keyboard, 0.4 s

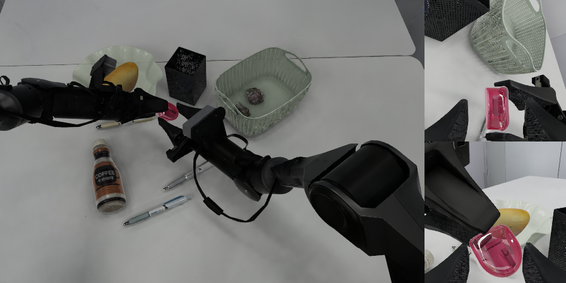R -82 577 402, -73 8 68, 68 4 73, 41. L -115 563 412, 81 51 29, 58 -75 -30, 44. Camera 695, 0 86 51, 100 0 0

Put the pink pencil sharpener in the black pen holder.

R> x13 L> d3 f3 w1
